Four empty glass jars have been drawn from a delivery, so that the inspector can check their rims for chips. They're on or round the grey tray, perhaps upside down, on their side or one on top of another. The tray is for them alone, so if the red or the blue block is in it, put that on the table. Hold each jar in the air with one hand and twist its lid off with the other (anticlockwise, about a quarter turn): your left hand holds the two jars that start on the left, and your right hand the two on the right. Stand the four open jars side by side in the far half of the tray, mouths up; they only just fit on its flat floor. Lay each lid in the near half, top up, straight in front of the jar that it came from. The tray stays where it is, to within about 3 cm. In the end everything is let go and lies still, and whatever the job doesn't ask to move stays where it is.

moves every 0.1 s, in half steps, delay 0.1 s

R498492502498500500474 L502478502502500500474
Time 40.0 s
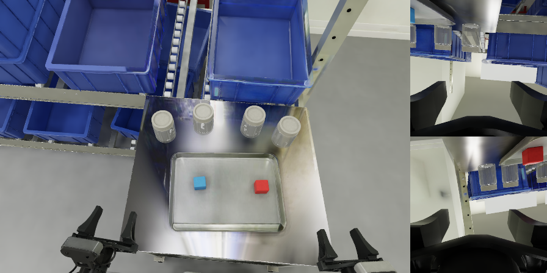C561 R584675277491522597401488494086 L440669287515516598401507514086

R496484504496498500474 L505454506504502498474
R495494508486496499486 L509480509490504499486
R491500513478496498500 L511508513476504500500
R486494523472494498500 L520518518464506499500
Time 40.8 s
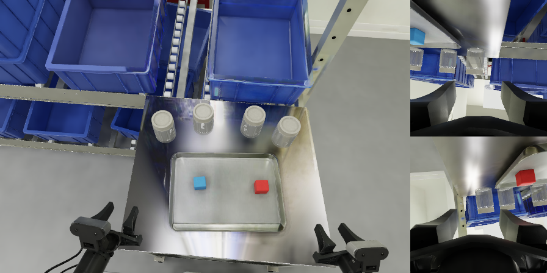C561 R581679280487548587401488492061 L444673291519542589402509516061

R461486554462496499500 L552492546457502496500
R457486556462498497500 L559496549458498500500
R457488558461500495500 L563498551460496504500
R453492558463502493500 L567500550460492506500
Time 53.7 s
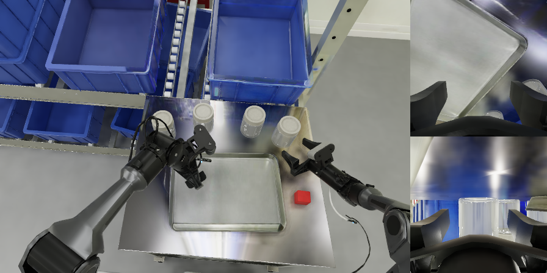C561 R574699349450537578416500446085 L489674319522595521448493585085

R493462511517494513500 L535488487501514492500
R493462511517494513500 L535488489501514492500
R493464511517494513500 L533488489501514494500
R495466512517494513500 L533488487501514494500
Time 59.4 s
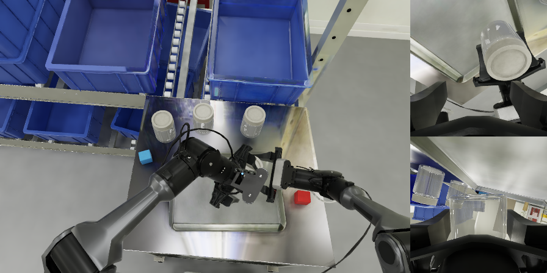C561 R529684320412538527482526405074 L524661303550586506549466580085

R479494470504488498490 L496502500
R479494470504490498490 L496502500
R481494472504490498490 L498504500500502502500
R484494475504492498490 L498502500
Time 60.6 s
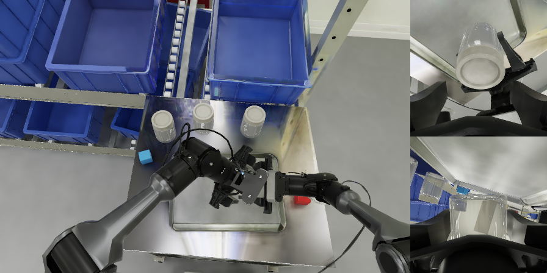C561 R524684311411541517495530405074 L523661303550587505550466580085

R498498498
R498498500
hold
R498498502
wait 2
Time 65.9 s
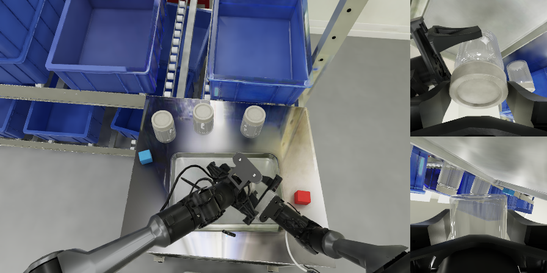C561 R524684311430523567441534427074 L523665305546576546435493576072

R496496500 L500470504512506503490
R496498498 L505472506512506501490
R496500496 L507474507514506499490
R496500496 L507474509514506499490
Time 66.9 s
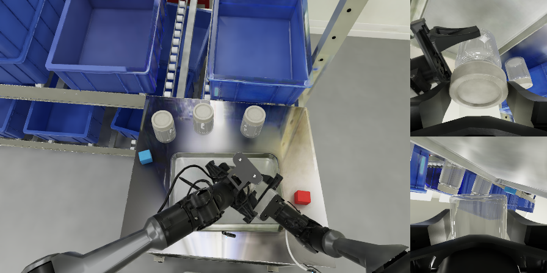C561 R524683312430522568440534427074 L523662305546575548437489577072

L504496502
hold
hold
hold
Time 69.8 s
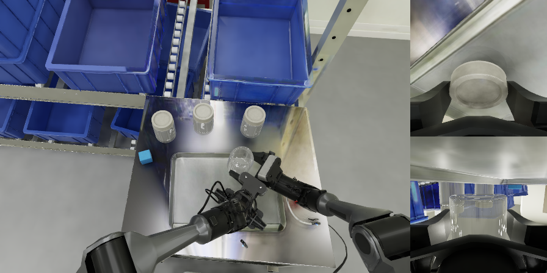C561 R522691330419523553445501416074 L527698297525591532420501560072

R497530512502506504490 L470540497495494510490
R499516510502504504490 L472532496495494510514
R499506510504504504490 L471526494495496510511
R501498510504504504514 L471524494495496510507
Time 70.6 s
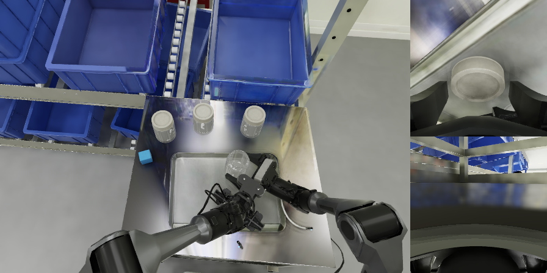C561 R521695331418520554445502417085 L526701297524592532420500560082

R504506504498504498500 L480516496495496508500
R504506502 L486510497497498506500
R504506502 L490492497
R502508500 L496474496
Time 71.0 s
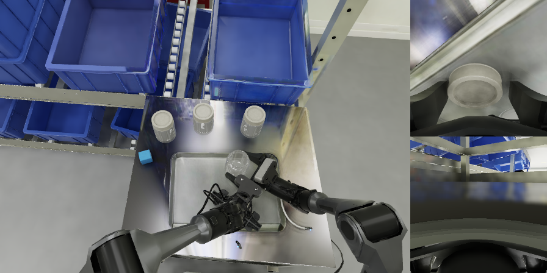C561 R521695331419519555444502417085 L524702297521593531419498559082

R511504491496502496500 L489456493498502500500
R519500482494500497500 L485438491
R532488475492500495500 L465434495507506483500
R542474472494500497500 L444444497510510473500
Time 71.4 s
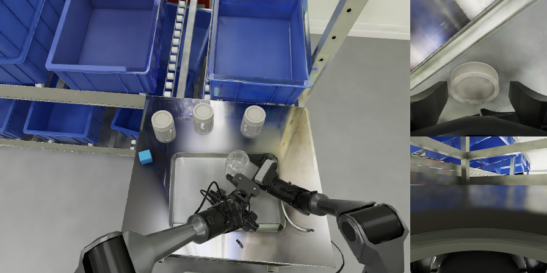C561 R523695329420523555444501417085 L519696296520593530420498560082

R536476479494500499500 L454462500510508475500
R540472478495504494500 L459466516514506473500
R546464478495508488500 L458466528517502470500
R548464478495508486500 L458468530519500470500
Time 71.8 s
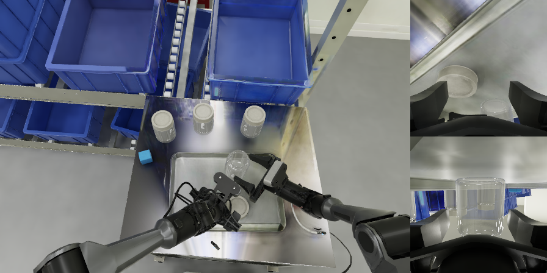C561 R528690326421525556442501418085 L509693296529590533421502562082

R539462485497512484500 L458466544524496472500
R531462489498516482500 L461464554526494472500
R525464492500518482500 L467462557526492474500
R517462492502518482500 L468460565528492475500
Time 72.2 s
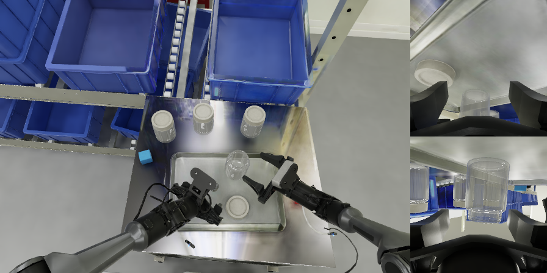C561 R535681324428531562437510423085 L497690303537582544420505559082

R510458495504518480500 L468458571528488475500
R508460497504518480500 L472456571528488477500
R502458498506516479500 L471456577528484479500
R496452498506516479500 L471454579530484479500
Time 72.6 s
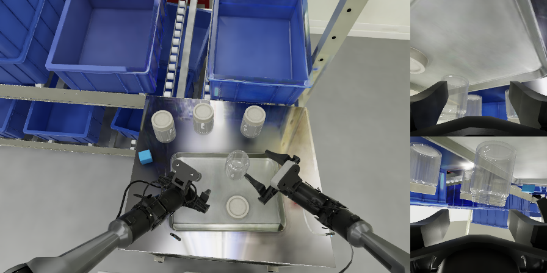C561 R535673322437536569433520428085 L489687313539574555416504554082

R492450499506514481500 L471456579530484481500
R490452497502514482500 L473452583531482483500
R490456495500512482500 L472450587531482483500
R487458493500510480500 L468450591531480485500
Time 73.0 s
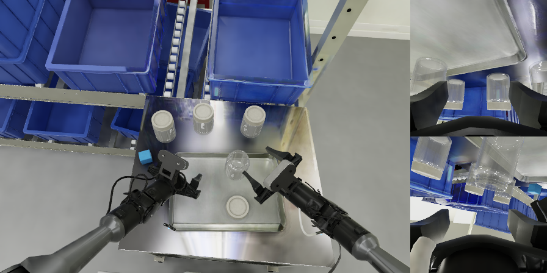C561 R533664321445539574432529433085 L482683323537565566412503547082

R494474497499508484500 L484456574527486486500
R492472497499506484500 L483452576529486487500
R488466495499504484500 L475448583531482487500
R485458493498502482500 L468444591533480489500
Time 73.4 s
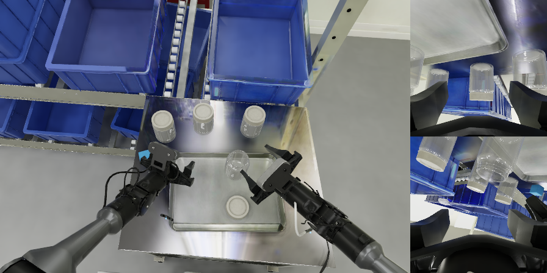C561 R531659319449542575432534435085 L477681330534560573409502541082

R490454497498502480500 L460442598537478489500
R494452501498502476500 L458444598537476489500
R496456502496500478500 L460444594537476489500
R498460500496498480500 L462446592537476489500
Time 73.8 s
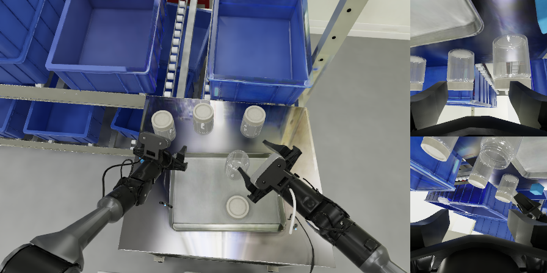C561 R528650318454547575435539435085 L470678342527551581405501531082

R500466498496498482500 L466448587537476491500
R500472498497498484500 L469448581538478493500
R500478500497498486500 L474448569536480493500
R500480502499496488500 L479450562534482493500
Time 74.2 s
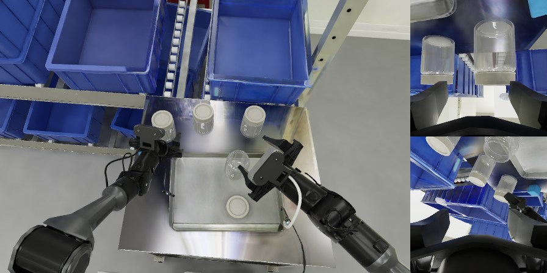C561 R527643317456552573439542433085 L465678353518542589402500520082

R500484502499496488500 L483452556532484493500
R500486502499498490500 L484454550532484495500
R502490502497498490500 L486452545532486495500
R502492504497498490500 L488450541530486495500
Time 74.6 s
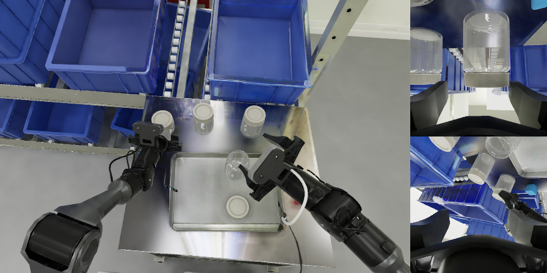C561 R527640316456554572442544431085 L463679358513537592401500514082

R503496506499498492500 L491448535528490496500
R501496506499500492500 L491448533528490496500
R501494506499500492500 L493450533528490498500
R503494506499500492500 L493450531528490498500
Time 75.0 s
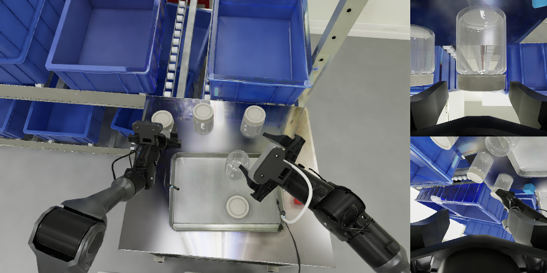C561 R527638316455555571443544430085 L462679360511535593401500511082

R503500508499500492500 L494448527526492498500
R501506508499500494500 L498446522524494498500
R501508510 L500444520524494496500
R501508510 L502444520524494496500
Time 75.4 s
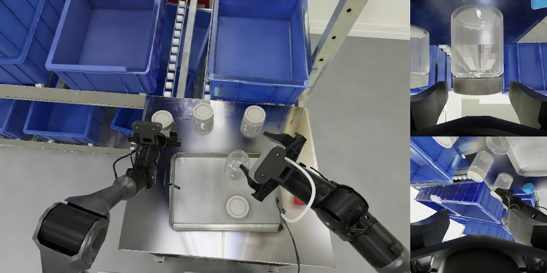C561 R527637315455555570444544430085 L461680361508533594400500509082

R503508510 L502446520524496498500
R503508510 L499452516520496498500
R503508508 L499468510514498499500
R501506506 L501480506508498499500
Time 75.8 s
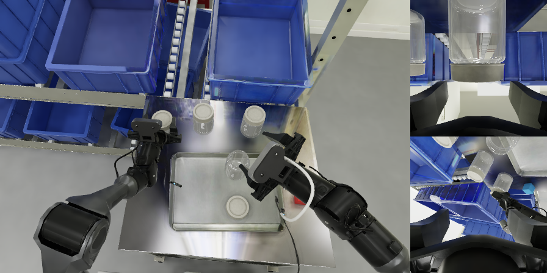C561 R526637316455556570445544430085 L461674364507525596400500507082

L500490502
L500496500
hold
hold
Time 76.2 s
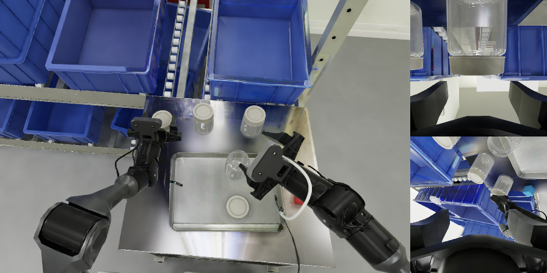C561 R526638316456556570445545430085 L461673364507523597400500507082

hold
L500506502
L500512504
L503528506
L503540506498502500500
L503554510
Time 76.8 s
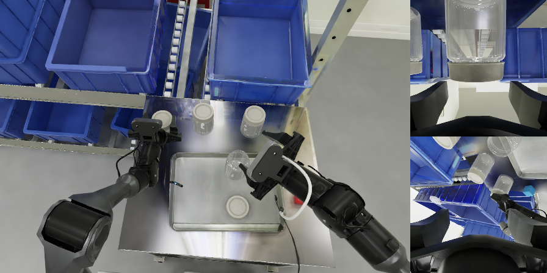C561 R526638316456556570445545430085 L461677365506524597400500506082

L503562512
L501564514
L501558514
L501546514502502496500
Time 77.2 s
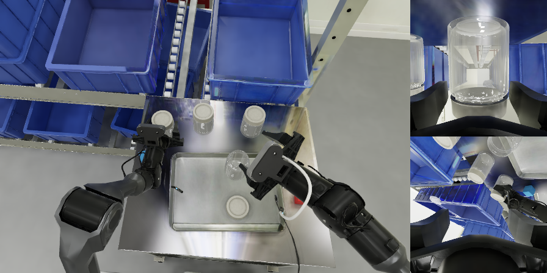C561 R526638316456556570445545430085 L462688366507526596400499507082

L499540512
L497530510
L497524508
L497514506
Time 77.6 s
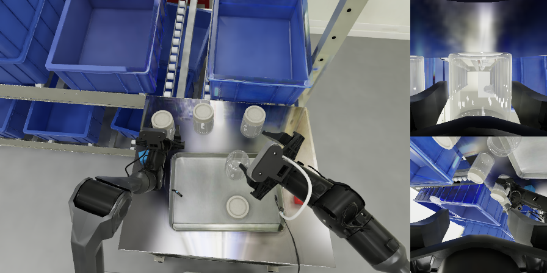C561 R526638316456556570445545430085 L462695367508526596400501508082

L497506506
L496500504502500498475
L496494504502498498475
L496494502502500498484
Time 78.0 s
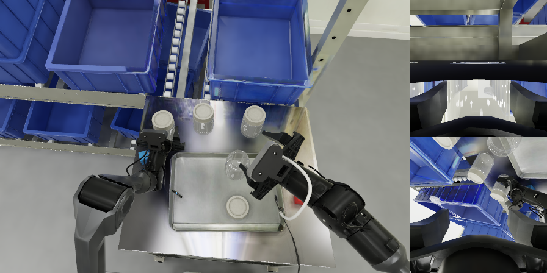C561 R526638316456556570445545430085 L462697367508525596400501508074

L496494502502500498484
L496494502502500498484
L498494502
L498494502
L496476502504498500490
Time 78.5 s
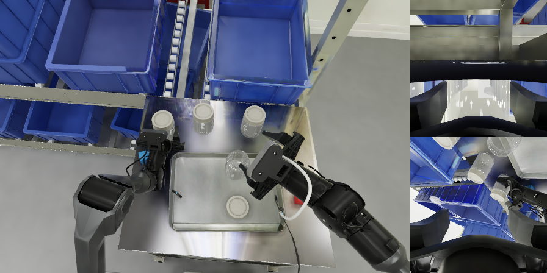C561 R526638316456556570445545430085 L462697367508525596400501508074

L496458504506498501490
L506432499510502505490
L518406494515508509490
L537402483521516512490
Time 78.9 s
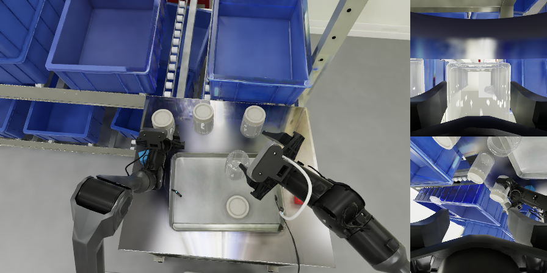C561 R526638316456556570445545430085 L462691368509524597400500509074

L554412473523524516490
L556434473522524516490
R494502501 L565436466524528518490
R488504503 L569434462526530518490
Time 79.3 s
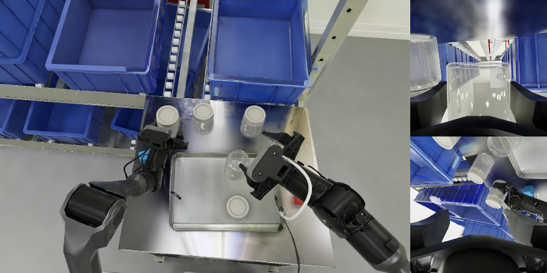C561 R527638316456556570445545430085 L469683364519518597403491520074

R490504505 L557440467523526514490
R480506504 L561438462525528514490
R474506502 L564438456525530516490
R476504502 L553446463523524512490
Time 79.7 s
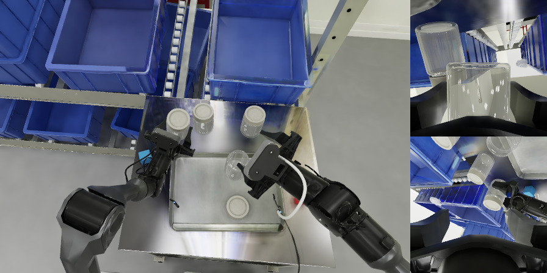C561 R524639317457557570445545430085 L478678359533512594408481534074

R476506502 L557444459525526512490
R472506500 L560442455525528512490
R476504500 L547450462523522510490
R474506502 L555450459523526512490
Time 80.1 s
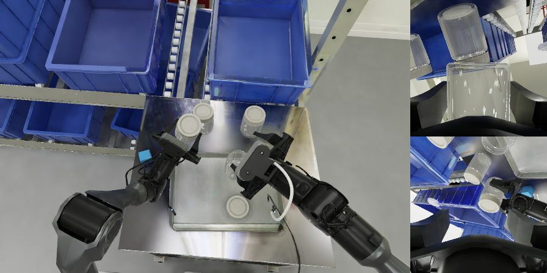C561 R521641317457557570445545430085 L487673353546507588416470546074

R472506502 L560450453523530514490
R468508501 L570448448526534518490
R466508501 L575446443528536518490
R474506500 L571450445528534518490
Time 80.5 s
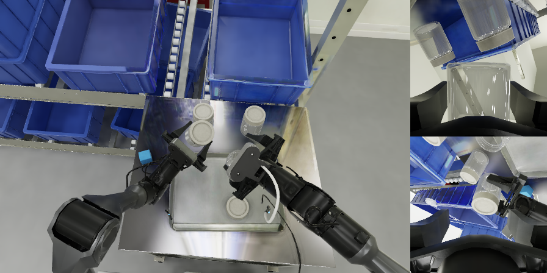C561 R517643317458557570444545430085 L496669347559504581427459555074

R482500500 L562456452523528514490
R488498499 L551460459521522512490
R492496499 L532466477514514505490
R494494501 L526468482512510503490
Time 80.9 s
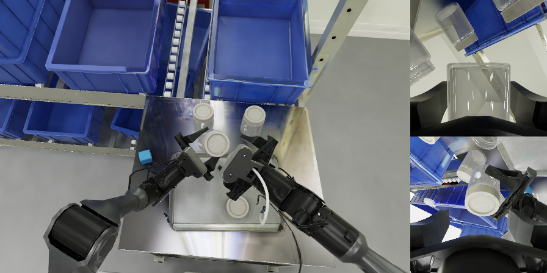C561 R514645317458557570444544430085 L506666338573502568443446562074

R496494500 L523470486512508503490
R496494500 L521470484512508503490
R496494498 L519472486510506501490
R496494498 L517472488510504501490
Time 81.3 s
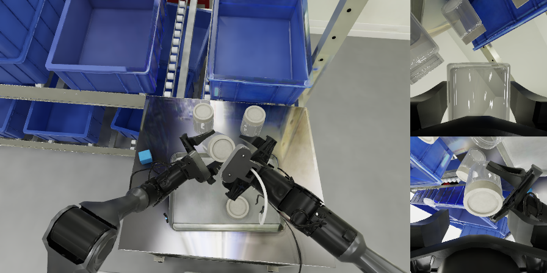C561 R514645318458557570444545430085 L509665335577503564449442564074

R496496498 L513474493508504499490
R496498500 L511474493508504499490
R496502498 L511476493508504499490
R496504498 L510478495506502499490
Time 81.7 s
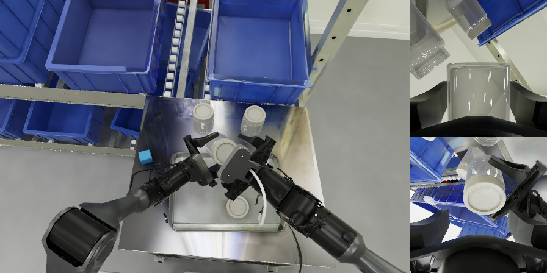C561 R513644318457556571444545430085 L512664333580503560453439565074

L508478499
L504476504504498496490
L503476506504496496490
L501476506504496496490
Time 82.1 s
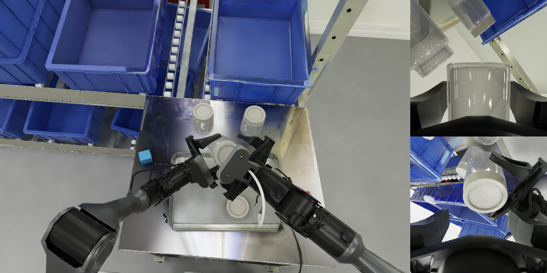C561 R513644317457556571444545430085 L512665332581504559455439565074

L501476506504496496490
L499480506504496496490
L497488506502496496490
L496494504
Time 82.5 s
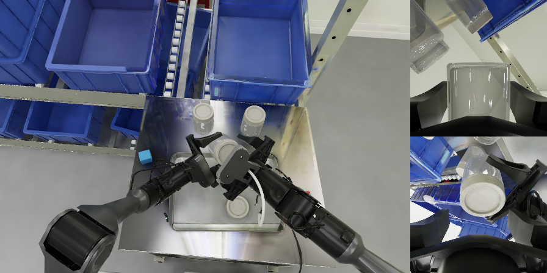C561 R513644317457556571444545430085 L513662332580502560454438564074

L498496502
hold
hold
hold
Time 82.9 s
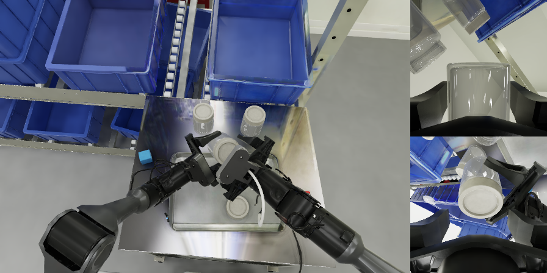C561 R512645317457556571445545430085 L512662333580502560453438563074

hold
R499506506
R495512510498498500500
R493522517
R492530523
R496528524
R500526524
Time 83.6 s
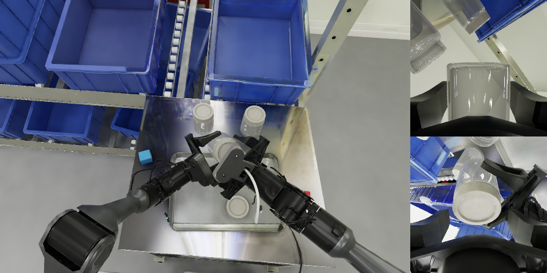C561 R511649319456557570446545429085 L512662333580502560453438563074

R502516518
R503506514
R505500508500500502472
R505496506500500502472
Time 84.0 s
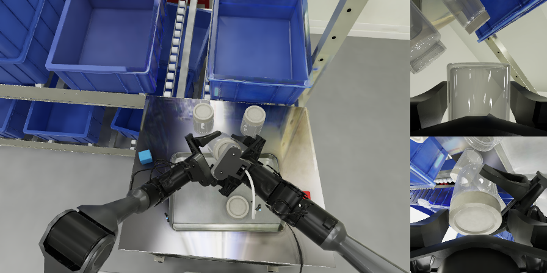C561 R510652322456557570446545429074 L512662332580502560453438563074

R504496502500500502484
R502498500500500502486
R502498500500500502486
R502498500500500502486
R500492500502494498490 L500496502500502502490
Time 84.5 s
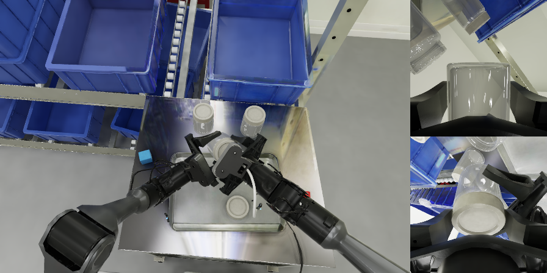C561 R511652323456556570446545429073 L512662333580502561453438563074

R498488500505490493490 L498492504498504504490
R500488500508478481490 L499492506497510508490
R500488498511470471490 L498492502497514512490
R500492496515462463490 L498498500495516514490
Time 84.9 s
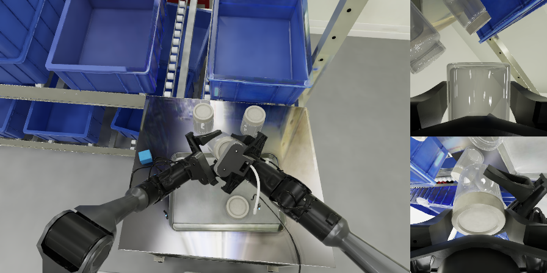C561 R511651323454557568449545427073 L513661333581504559456438565074

R499500494515458461490 L498506500496516518490
R499506494514458459490 L498512502494516519490
R497508492511458461490 L494516505492514521490
R495508492507462465490 L491516509490510519490
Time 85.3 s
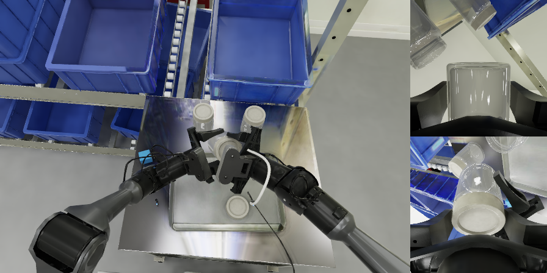C561 R511650322450562561481560423073 L513660332587511548470435570074

R497506492507462467490 L491516511490508519490
R497506490505464469490 L489518515492506519490
R497504490505464469490 L487520517492506521490
R497504488503464470490 L488520519490504521490
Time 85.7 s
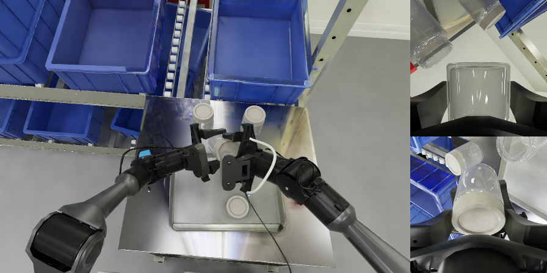C561 R511650322450568554509566425073 L513660332590519539482434573074

R497506488503462468490 L488524521490504519490
R499506486503462468490 L488524521490502519490
R499508486503462470490 L488524523490502519490
R501508486503464470490 L488524525489500517490
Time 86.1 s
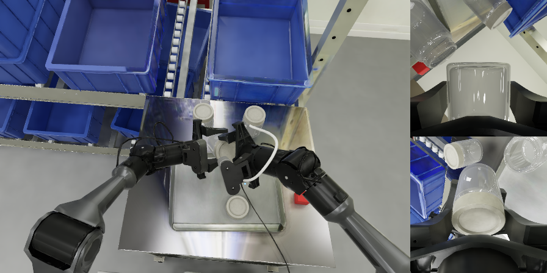C561 R511650322452573548533566432073 L513660332591527532494434575074

R503506486503464468490 L487522529491500517490
R503506486502468472490 L487522531491496515490
R503506486500472474490 L487520533493494513490
R505500484499482484490 L487522533493488509490
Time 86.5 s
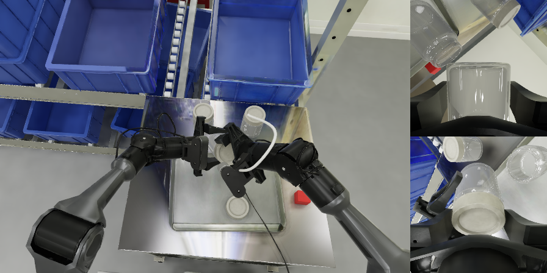C561 R511650321455579542556561445073 L513660331591535522506435576074

R504496480495492492490 L487520533494484505490
R506492475496498496490 L487520533496482502490
R506488473494498497490 L487518535496482502490
R506484471494500499490 L487518535496482502490
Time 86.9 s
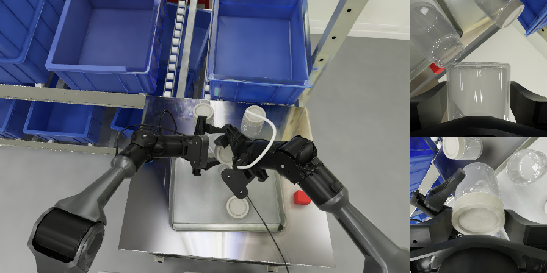C561 R511650321456580541560560447073 L513660331591537521508436576074

R507482469494500499490 L489518535496482502490
R507480469494500501490 L489514531498484502490
R505478465494498501490 L490508525498486502490
R505480467494500501490 L493504515498492500490
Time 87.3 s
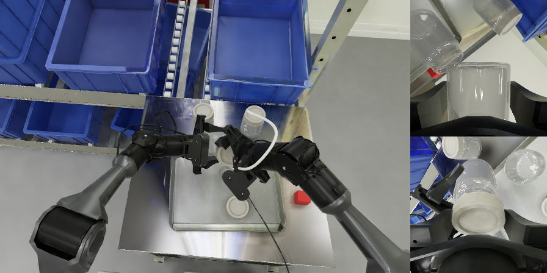C561 R512648319457581540561559447073 L512662334589538526504437577074

R504482474 L496504504
R502486480
R505488484
R505488484
